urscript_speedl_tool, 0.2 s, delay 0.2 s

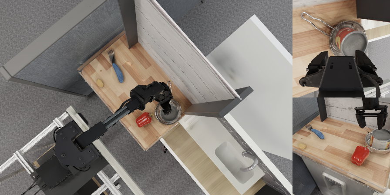R 59 775 20, 14 96 -25, 49 -29 -82, 55. Camera 860, 1 100 6, 100 -1 0

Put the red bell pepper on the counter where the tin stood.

speedl(in_tool([-0.140, 0.010, 0.002, 0.33, -0.03, -0.09]), a=5)
rq_move(1)
